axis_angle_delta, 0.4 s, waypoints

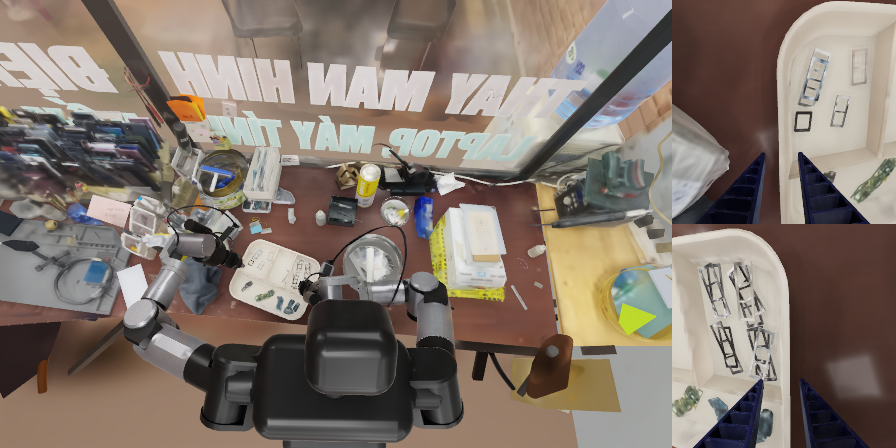R 256 86 33, 26 25 -93, -32 -89 -33, 33. L 352 351 30, 5 -30 -95, -33 -91 27, 31. Camera 68 7 1322, 33 -1 -94, 2 -100 1

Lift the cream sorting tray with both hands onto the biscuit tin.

right position: 0.1 0.2 -0.8; rotation: 0.40 0.22 0.89 0.3; gripper: 0.0
left position: 0.1 -0.4 -0.7; rotation: -0.11 -0.19 0.98 0.4; gripper: 0.0
